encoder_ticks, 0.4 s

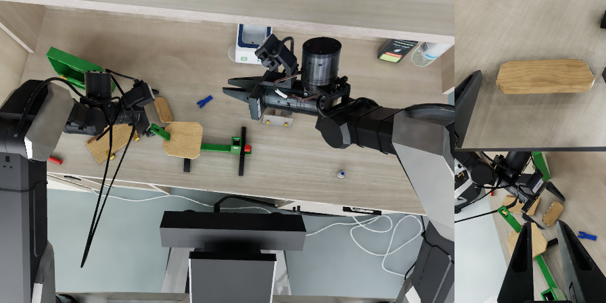R joints 30 115 -72 -25 35 -3, 415 -3 266, 30 89 -35, 82 -42 -39, 21. L joints -5 141 -72 -25 -43 51, 457 183 16, 31 -73 -61, -92 -38 -1, 105. Camera 152 -2 830, 23 0 -97, 2 -100 0
2394,3351,1229,1769,2445,2010,21,1994,3654,1228,1761,1558,2629,105

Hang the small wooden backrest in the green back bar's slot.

2394,3351,1229,1769,2445,2010,22,1990,3659,1226,1750,1563,2619,64
